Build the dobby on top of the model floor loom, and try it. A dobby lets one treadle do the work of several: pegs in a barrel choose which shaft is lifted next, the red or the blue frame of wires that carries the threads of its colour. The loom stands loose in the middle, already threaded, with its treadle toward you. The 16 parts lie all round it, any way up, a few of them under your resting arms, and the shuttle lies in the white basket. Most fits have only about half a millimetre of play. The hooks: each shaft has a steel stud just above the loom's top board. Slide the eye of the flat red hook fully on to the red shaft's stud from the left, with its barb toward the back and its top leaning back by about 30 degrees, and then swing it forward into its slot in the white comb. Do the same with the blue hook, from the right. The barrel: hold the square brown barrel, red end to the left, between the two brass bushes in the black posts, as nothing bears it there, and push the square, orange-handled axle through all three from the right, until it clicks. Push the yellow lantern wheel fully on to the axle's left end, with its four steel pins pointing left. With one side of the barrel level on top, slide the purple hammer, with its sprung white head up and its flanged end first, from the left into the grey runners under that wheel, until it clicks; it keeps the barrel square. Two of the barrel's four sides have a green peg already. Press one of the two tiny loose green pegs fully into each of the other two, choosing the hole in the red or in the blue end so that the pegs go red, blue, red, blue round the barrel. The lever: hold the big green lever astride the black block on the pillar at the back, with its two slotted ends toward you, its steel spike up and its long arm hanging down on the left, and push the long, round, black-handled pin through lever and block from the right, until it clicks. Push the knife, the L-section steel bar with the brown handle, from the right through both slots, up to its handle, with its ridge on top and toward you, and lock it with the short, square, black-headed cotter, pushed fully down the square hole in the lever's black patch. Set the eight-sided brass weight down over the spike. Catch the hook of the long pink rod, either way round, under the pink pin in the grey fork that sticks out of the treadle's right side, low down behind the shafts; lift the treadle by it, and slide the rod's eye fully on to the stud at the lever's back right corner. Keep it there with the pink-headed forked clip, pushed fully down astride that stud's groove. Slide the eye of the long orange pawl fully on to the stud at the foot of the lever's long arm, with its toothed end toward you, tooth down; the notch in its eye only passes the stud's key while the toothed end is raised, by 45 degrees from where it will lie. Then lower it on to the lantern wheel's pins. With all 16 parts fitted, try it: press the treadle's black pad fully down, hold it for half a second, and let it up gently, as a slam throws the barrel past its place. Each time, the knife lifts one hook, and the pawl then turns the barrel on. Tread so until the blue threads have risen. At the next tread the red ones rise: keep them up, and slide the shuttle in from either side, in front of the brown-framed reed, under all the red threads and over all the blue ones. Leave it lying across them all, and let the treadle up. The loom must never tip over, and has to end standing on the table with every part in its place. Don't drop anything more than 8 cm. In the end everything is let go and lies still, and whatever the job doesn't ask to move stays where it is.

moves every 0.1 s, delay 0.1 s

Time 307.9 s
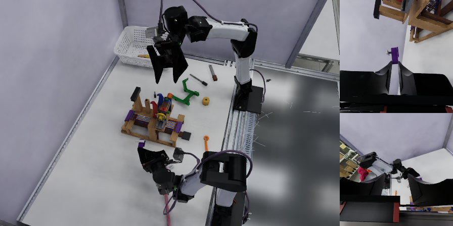C555 R495657391470507405413538531063 L471730367466503594522597505016

L537491522497512521490
L529492520498508516490
L522494517499505511490
L518497515499502507490
L514498512500501505490
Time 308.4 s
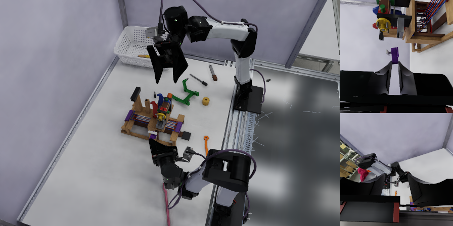C555 R495657391470507405413538531063 L481728376479501598505600500016

L509499506500499504490
L507501505500498503490
L506502505500498503490
L507503507
L507503507
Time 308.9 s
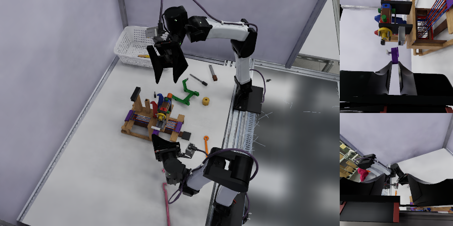C555 R495657391470507405413538531063 L484726380480500598502600501016

L506504505
L505506502
L503506499
L503506498
L504506498
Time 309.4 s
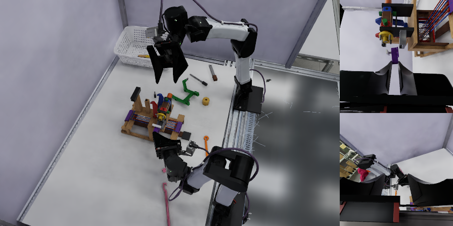C555 R495657391470507405413538531063 L484726382479499598501600501016

L504506498
L504506499
L502504500
L501502501
hold
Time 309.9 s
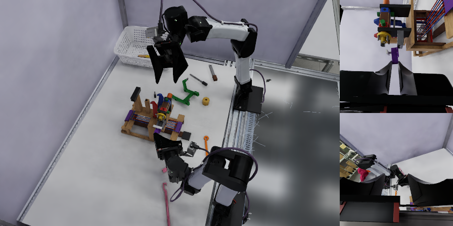C555 R495657391470507405413538531063 L485727381478500598501600500016

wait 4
L501500501
hold
L502500501
hold
hold
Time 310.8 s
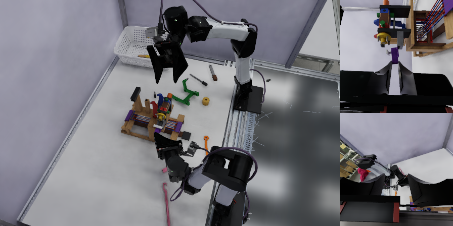C555 R495657391470507405413538531063 L485727382478500598500600500016

hold
hold
L500499501
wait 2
L500499501
L501499502
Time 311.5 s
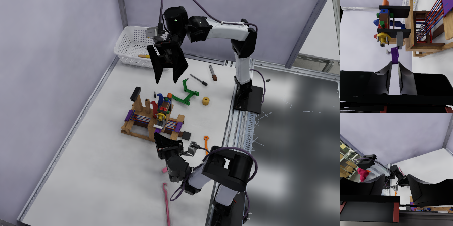C555 R495657391470507405413538531063 L486727382478500598500600500016

L501499502
L501499503
L501499503
L502499503
L502499503
